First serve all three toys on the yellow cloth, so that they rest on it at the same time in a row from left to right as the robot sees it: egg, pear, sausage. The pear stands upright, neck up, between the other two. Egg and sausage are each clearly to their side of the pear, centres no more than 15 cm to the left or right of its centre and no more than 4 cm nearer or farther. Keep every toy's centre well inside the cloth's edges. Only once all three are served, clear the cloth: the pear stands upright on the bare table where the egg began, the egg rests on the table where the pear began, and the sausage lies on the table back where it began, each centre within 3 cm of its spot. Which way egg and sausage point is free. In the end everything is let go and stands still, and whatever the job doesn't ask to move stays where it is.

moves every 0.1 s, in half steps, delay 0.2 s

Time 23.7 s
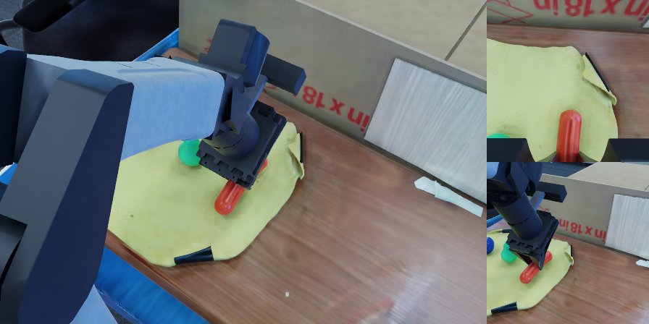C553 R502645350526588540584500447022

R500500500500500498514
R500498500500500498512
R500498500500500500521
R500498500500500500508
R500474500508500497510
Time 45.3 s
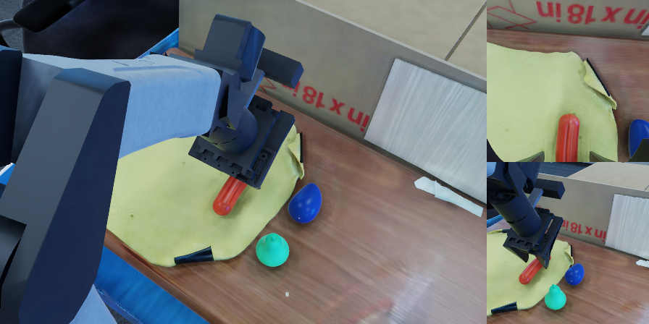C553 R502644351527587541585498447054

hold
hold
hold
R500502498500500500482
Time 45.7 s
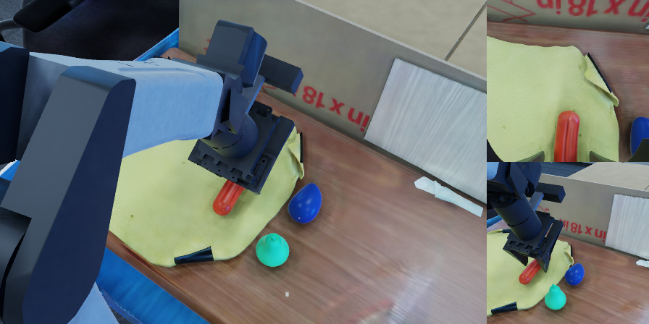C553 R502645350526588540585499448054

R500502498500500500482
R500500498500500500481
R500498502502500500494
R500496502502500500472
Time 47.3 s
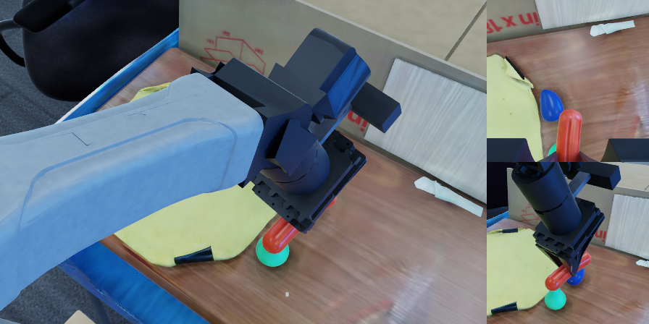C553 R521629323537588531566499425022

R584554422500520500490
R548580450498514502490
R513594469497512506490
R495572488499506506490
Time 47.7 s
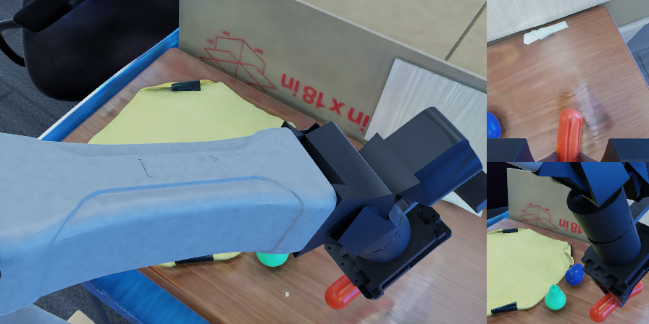C553 R538634308544586525551499414022

R494548497
R498520498
R500508500
hold
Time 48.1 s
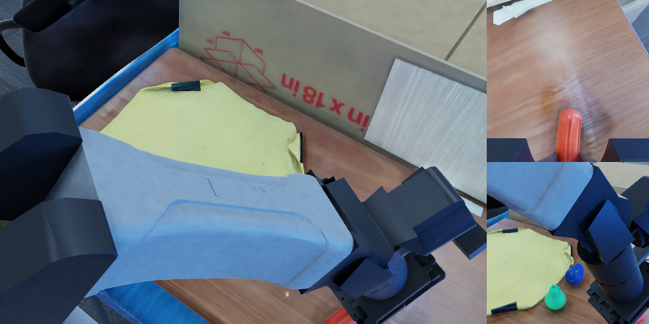C553 R538645305542588523549499413022

hold
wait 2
R500500500502502500514
R500498500502502500512
R500498500500500500521
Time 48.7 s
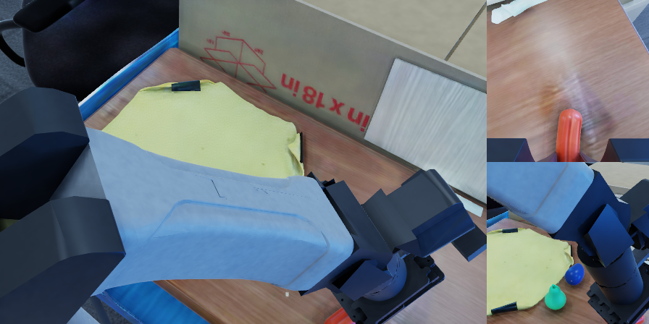C553 R538646305542588523549499413022

R500496502500500500508
R500476502503500494510
R500458502507500487500
R494412499507500483530
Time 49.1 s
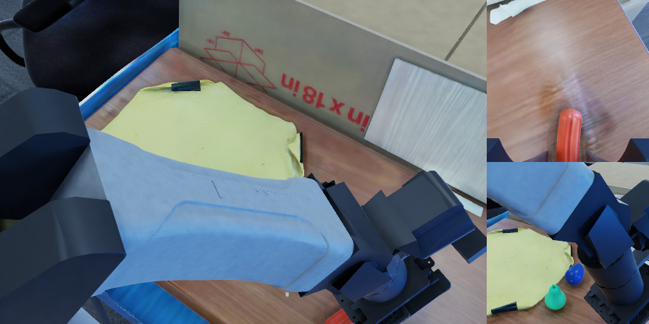C553 R538646305542588523548499412044

R488378495507500483528
R485366491505500488515
R497356494505498490500
R497392492501498494500
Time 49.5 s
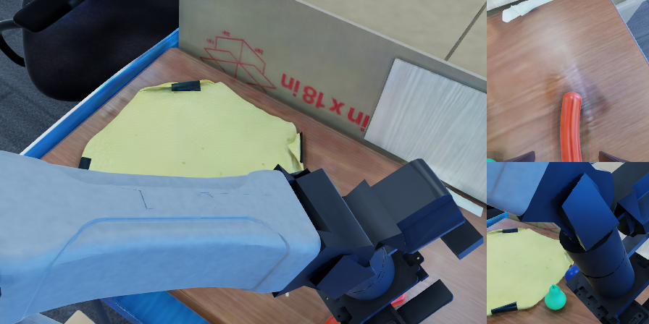C553 R533637302542588523548500412076

R499432494500498498500
R502462498
R508470501501498494500
R514468505501496490500
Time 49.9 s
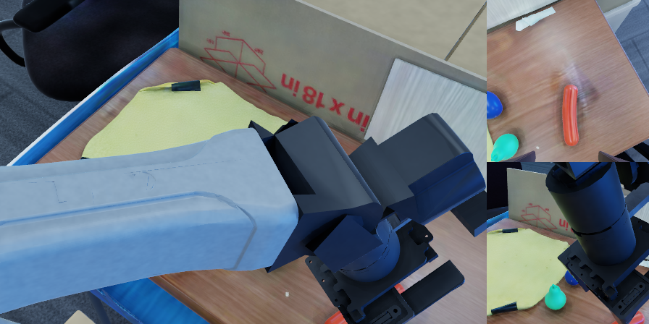C553 R529625300540589522547500412075

R514470505501496490500
R516468505501496490500
R514470505501496490500
R512474505501498492500
R506484501
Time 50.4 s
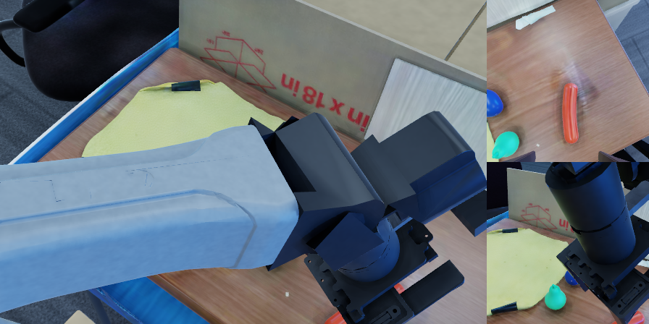C553 R530624300540589522547500412075

R502490500
R502494500
hold
hold
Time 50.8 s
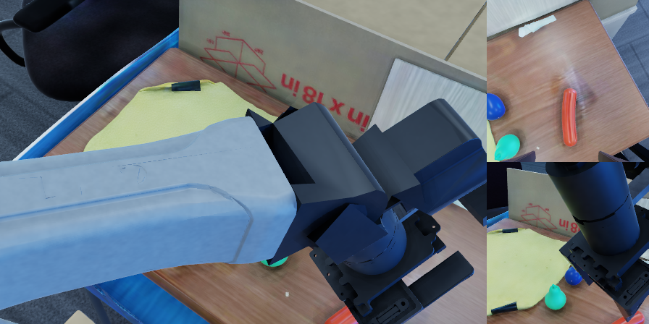C553 R531621301542588523548500412075

hold
hold
hold
hold
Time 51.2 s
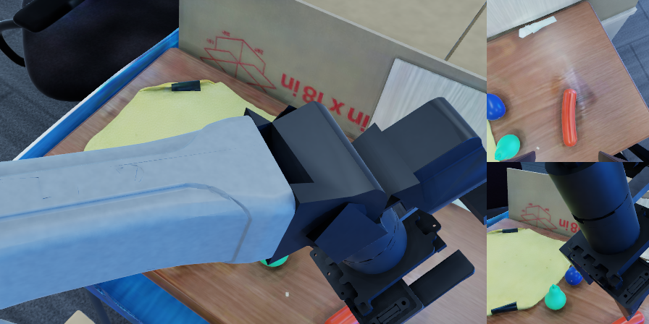C553 R531621301542588523548499412075

hold
hold
hold
hold
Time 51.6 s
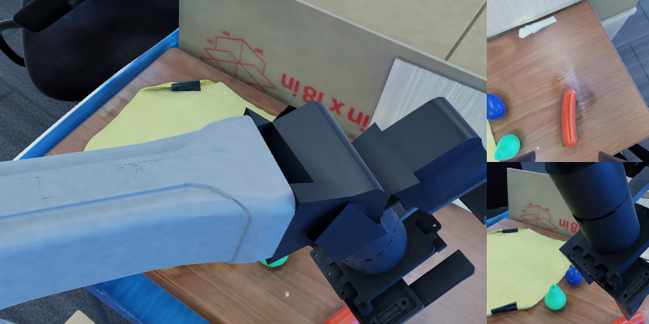C553 R531621301542588523548499412075

hold
hold
hold
hold
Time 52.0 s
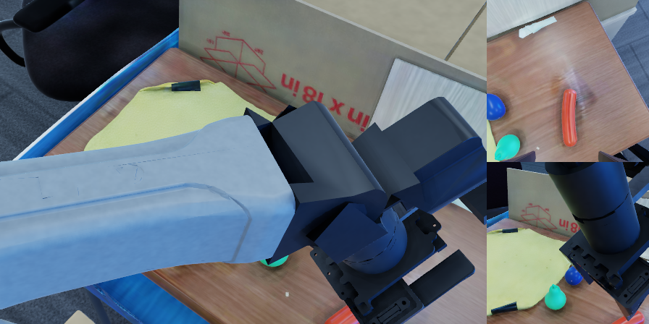C553 R531621301542588523548499412075

done
